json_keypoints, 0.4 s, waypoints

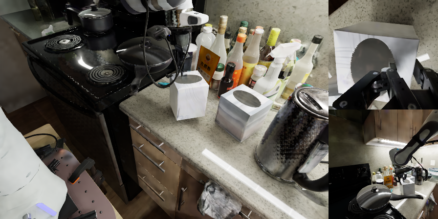R 545 -16 137, -12 -25 -96, 46 84 -28, 30. Camera 73 -393 534, 52 52 -68, 71 -71 0
{"arm": {"points": [559.0, 14.4, 252.7, 533.2, -37.0, 144.4, 556.5, 5.4, 130.5]}}

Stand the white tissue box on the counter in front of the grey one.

{"arm": {"points": [561.9, 15.7, 271.9, 535.0, -34.8, 163.5, 557.4, 7.4, 149.7]}}
